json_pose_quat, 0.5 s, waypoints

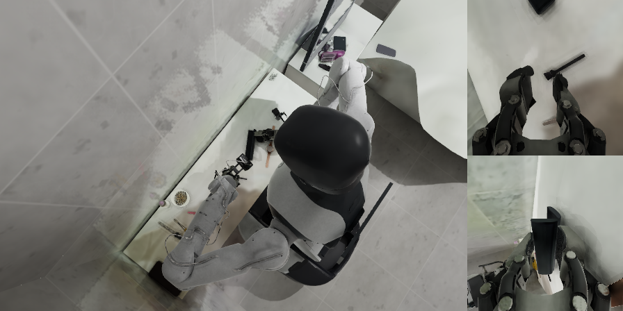R 306 -142 30, 81 48 -33, -26 -20 -94, 31. L 272 79 59, 12 -43 -89, -97 12 -19, 25. Camera 144 247 1383, 13 -17 -98, -78 -62 0
{"right": {"position": [0.306, -0.142, 0.030], "rotation": [0.499, -0.715, 0.389, -0.298], "gripper": 0.031}, "left": {"position": [0.272, 0.079, 0.059], "rotation": [0.097, 0.629, -0.742, 0.210], "gripper": 0.025}}

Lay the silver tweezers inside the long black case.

{"right": {"gripper": 0.017}, "left": {"position": [0.279, 0.144, 0.065], "rotation": [0.118, 0.417, -0.894, 0.113]}}
